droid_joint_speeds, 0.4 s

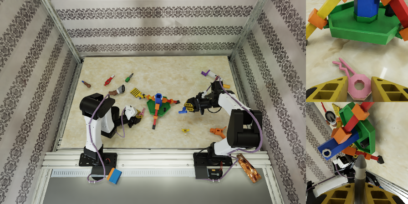R joints -4 86 47 -42 -61 41, 263 -177 136, 13 87 -48, -56 -34 -76, 9. L joints -19 120 13 83 37 15, 265 96 18, 45 -82 -34, -88 -48 1, 27. Camera -173 -11 966, 49 2 -87, 0 -100 -2

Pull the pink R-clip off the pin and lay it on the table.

[0.00, 0.00, -0.01, 0.01, -0.01, -0.01, 1.00, 0.00, 0.00, 0.00, 0.00, 0.00, 0.01, 1.00]
